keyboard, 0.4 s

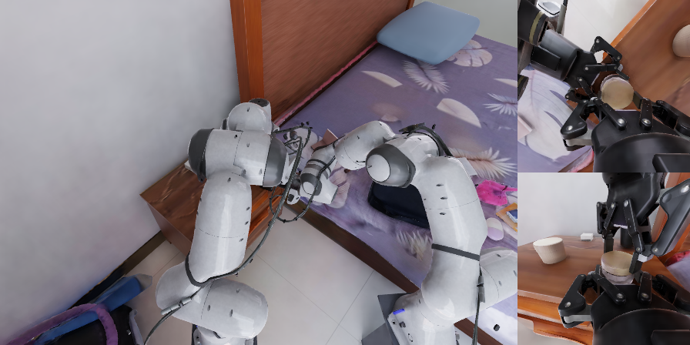R 4 1046 828, -84 21 50, 51 0 86, 76. L 6 1021 831, 1 100 -2, -100 1 -3, 73. Camera 1053, 0 79 62, 100 0 0

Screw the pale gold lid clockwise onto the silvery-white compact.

R> r1 x40 L> x40
